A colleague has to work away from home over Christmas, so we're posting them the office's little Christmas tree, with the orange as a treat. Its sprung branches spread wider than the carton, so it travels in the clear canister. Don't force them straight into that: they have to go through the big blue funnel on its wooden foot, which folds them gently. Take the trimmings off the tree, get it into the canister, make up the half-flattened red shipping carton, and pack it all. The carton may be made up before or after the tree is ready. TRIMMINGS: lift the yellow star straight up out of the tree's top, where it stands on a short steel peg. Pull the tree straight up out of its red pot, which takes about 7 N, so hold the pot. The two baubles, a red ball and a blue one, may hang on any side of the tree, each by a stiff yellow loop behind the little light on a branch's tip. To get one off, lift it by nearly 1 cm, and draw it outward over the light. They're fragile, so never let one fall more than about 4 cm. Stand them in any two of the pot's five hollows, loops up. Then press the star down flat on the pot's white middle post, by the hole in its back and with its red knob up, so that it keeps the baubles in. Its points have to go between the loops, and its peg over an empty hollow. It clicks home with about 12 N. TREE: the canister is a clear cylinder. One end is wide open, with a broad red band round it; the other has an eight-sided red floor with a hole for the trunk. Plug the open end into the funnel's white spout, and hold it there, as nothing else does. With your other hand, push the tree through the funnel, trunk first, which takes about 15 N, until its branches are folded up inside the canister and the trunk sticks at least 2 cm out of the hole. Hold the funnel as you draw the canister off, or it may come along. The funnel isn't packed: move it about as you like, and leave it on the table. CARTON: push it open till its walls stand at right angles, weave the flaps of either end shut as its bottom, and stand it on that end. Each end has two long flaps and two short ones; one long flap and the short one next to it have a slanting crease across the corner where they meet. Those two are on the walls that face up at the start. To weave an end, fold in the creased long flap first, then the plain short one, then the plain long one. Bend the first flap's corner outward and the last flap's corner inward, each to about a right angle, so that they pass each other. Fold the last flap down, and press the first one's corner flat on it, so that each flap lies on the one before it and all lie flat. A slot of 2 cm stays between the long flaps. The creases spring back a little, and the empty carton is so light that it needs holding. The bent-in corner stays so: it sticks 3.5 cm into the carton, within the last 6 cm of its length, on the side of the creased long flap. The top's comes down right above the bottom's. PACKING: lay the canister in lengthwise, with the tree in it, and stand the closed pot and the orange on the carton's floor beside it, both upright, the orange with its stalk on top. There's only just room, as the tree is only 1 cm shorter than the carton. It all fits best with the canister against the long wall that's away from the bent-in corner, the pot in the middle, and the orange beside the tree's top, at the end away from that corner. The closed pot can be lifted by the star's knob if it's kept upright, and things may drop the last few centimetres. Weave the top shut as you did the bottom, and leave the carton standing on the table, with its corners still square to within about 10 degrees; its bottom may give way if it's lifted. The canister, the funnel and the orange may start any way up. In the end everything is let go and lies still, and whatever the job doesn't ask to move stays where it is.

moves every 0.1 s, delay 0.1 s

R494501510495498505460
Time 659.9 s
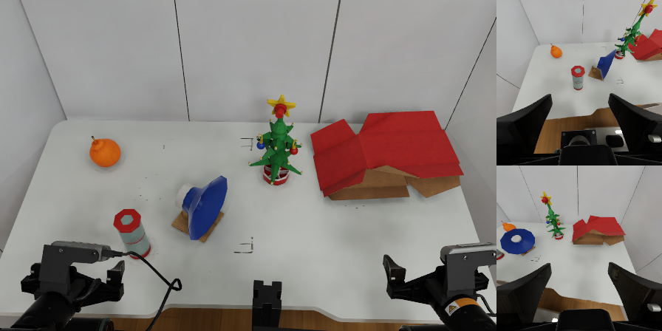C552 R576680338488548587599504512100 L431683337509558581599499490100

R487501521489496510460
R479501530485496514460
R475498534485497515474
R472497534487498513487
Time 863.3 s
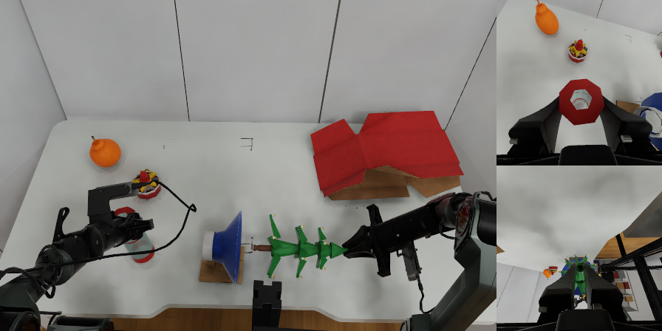C552 R555724361429571501496497400013 L433714375509577564598481510056

L502493503492487482490
L503495502491487482490
L504496501490487481490
L505496501490487481490
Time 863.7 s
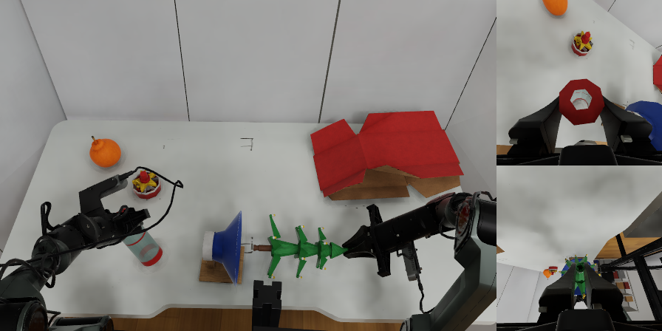C552 R555724361429571501496497400013 L433715374515582555590466527056

L506497501490487481490
L506498500489487481490
L507498500489487481490
L507498500489487481490
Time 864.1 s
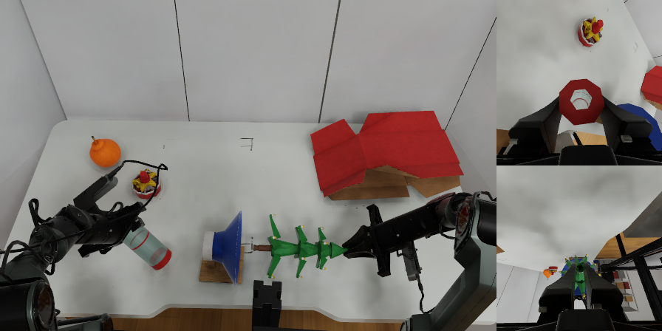C552 R555724361429571501496497400013 L435717372524586545577455545056

L508498500489487481490
L508498500489488481490
L509498500489488481490
L510498499488488480490
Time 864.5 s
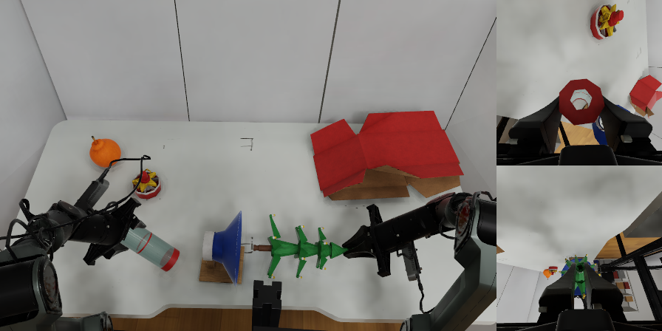C552 R555724361429571501496497400013 L436720370534587537560450562056

L510498500488488480490
L510497500489488480490
L510496501489488480490
L510496501489488480490
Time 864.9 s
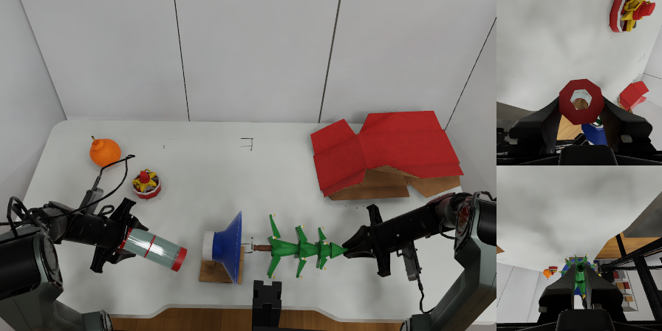C552 R555724361429571501496497400013 L439723368546584529541451577056

L509496502489488480490
L509496502489488480490
L509495502489488480490
L509495502489488480490
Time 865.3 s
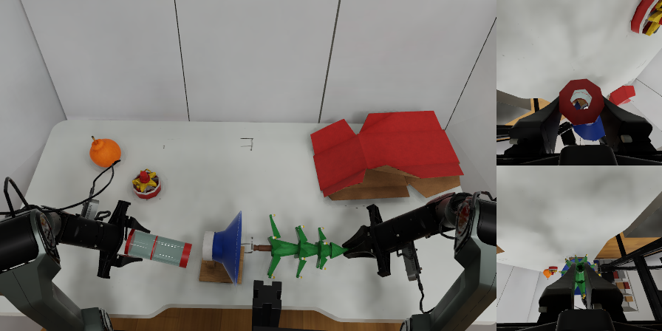C552 R555724361429571501496497400013 L441724367556579524523457587056

L507496503493492485490
L505497505497495489490
L503497505500497493490
L503495505502499495490
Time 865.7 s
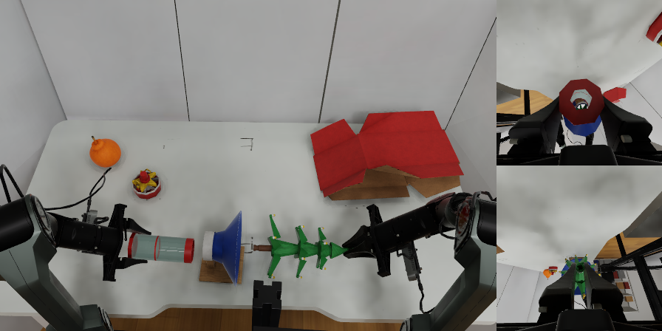C552 R555724361429571501496497400013 L443727366565573522507465594056

L503493504502500496490
L503492503502500496490
L503492503502500496490
L503492503502500497490
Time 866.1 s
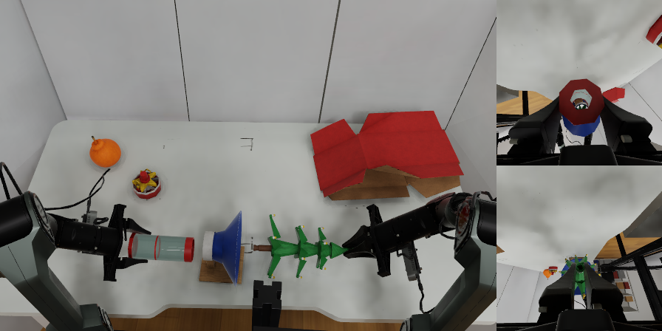C552 R555724361429571501496497400013 L442727367566572523506465594056

L504492503502500497490
L504491502502500497490
L503492502501500497490
L503492502501500497490
L503492503502500497490
L503492503502500497490
L503492502502500497490
L503492502501500497490
L506491502501500497490
L508491502502500497490
L511490502502500497490
L512490502502500497490
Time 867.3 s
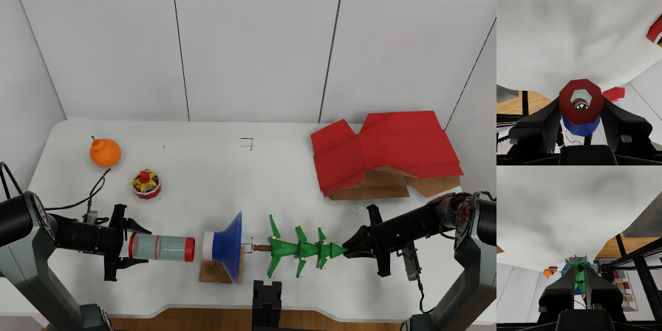C552 R555724361429571501496497400013 L443727367566572523506465594056

L511490503501500497490
L511490503501499497490
L508491503502499498490
L506491503502499498490
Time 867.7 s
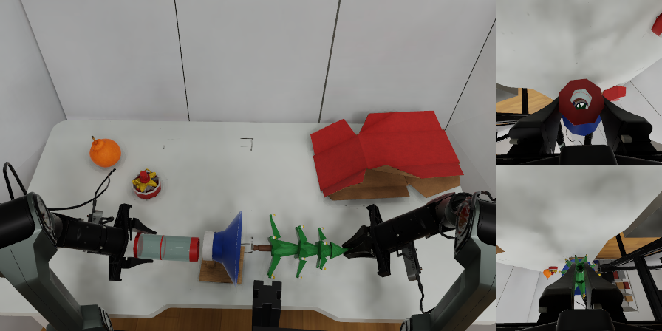C552 R555724361429571501496497400013 L446727366567571522506465594056

L504491503
L503492503
L503492503502500498490
L503492503502500498490
L503492503502499498490
L503492502502499497490
L503491502502500497490
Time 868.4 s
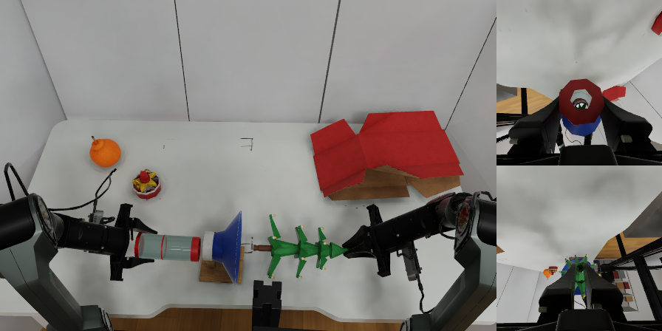C552 R555724361429571501496497400013 L446727367566571523506465594056

L503491503
L503491503
L503491503
L503491503
L503491503
L503492503
L502493503
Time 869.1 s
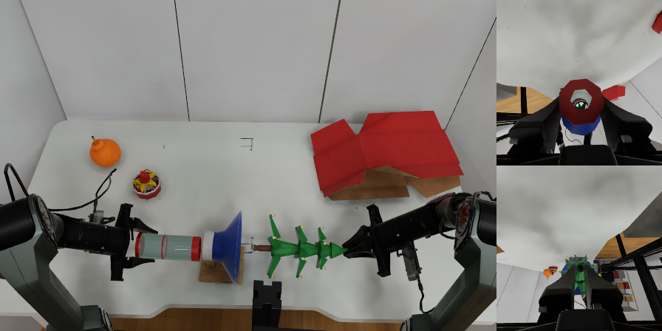C552 R555724361429571501496497400013 L447726366567571523505465593056

L501496503
L500497503
L500497503
L500497503
L500497502
L499497503
L499497503
L500497502
L500497502
L500498502
L500498502
L502498503
L505498503
L506498503
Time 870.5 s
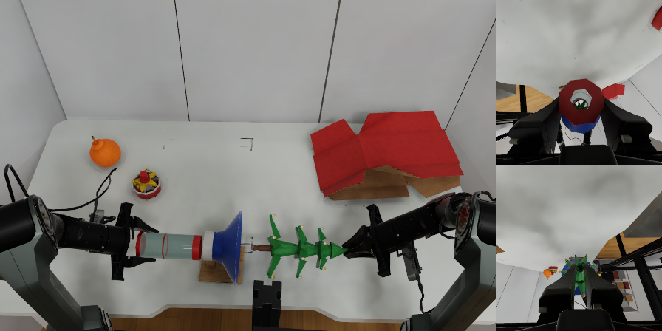C552 R555724361429571501496497400013 L447725367568570523505464593056

L507498503
L507499502
L507500501
L507501500
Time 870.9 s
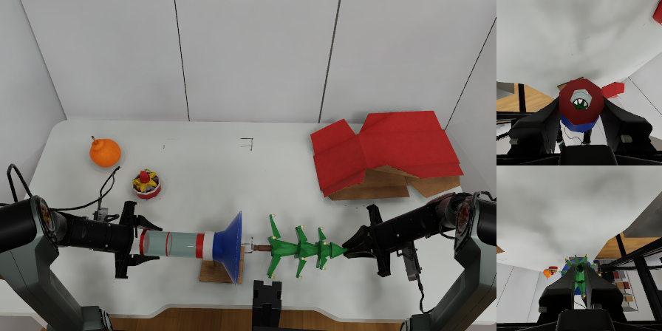C552 R555724361429571501496497400013 L450724367569569524505463593056

L507501499
L507501499
L507501499
L508501499
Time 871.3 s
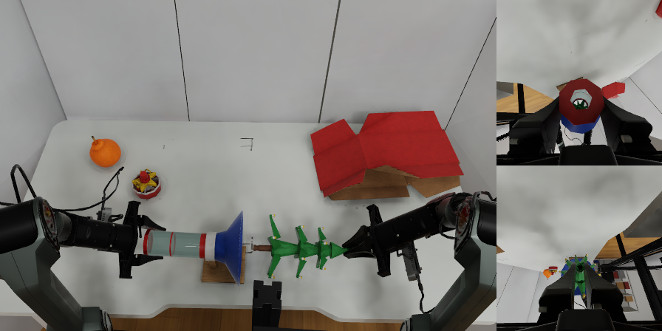C552 R555724361429571501496497400013 L451725367568569524506463593056

L508501498
L506500499
L503500499
hold
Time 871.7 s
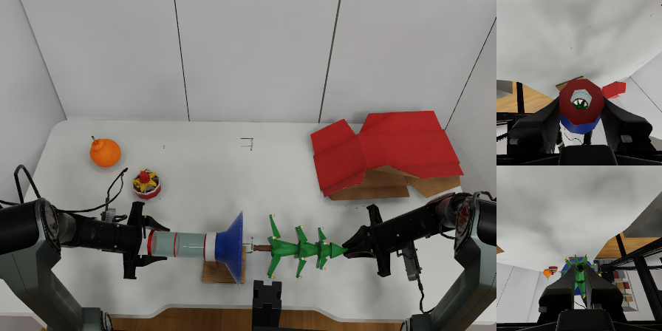C552 R555724361429571501496497400013 L454725367568569524505463593056

hold
hold
hold
hold
hold
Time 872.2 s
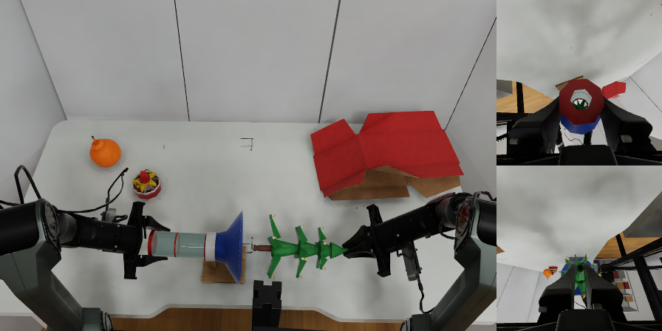C552 R555724361429571501496497400013 L454725367568569524505463593056

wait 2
R493500501
R487500501
R482500502
R481500503
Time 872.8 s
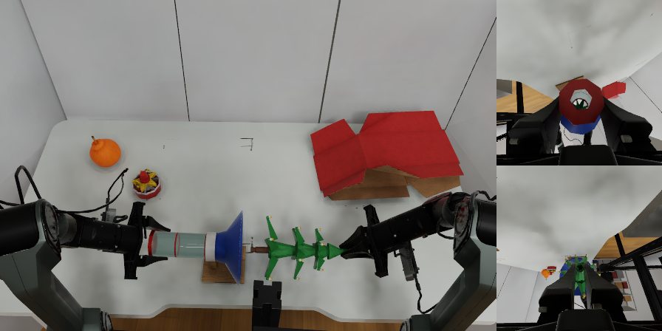C552 R553724361429570500498497400013 L454725367568569524505463593056

R481500504
R481500505
R481499505
R481499505501503500490
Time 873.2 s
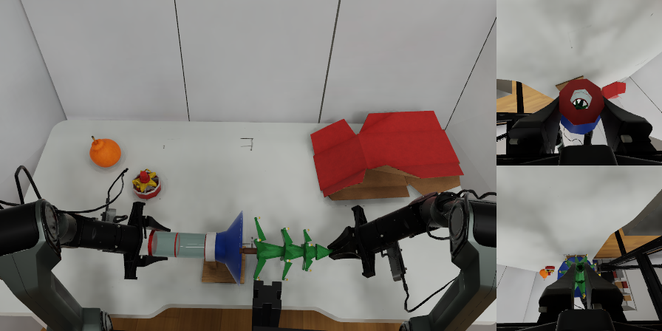C552 R547724361429570499498496400013 L454725367568569524505463593056

R482499505501503500490
R483499505
R483499505
R483499505
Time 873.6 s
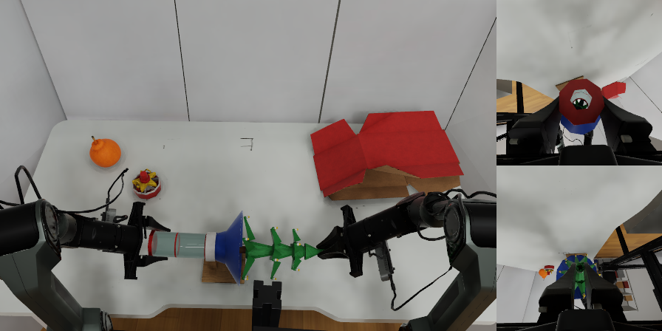C552 R540724361429570499497496400013 L454725367568569524505463593056

R483499505
R483499505
R482498505
R482498506
